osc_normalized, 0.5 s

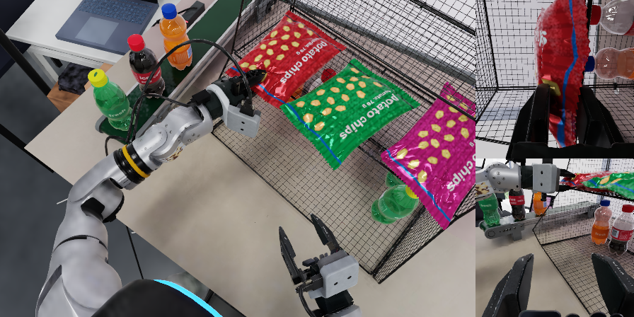R 261 -34 180, 56 83 0, 83 -56 -1, 53. L 447 161 228, 95 -31 -8, -8 2 -100, 17. Camera 103 -24 684, 36 25 -90, 57 -82 0

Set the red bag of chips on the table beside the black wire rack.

[0.000, 0.000, 0.000, 0.000, 0.000, 0.000, -0.30, -0.043, 0.056, 0.142, 0.002, 0.004, 0.016, 0.70]
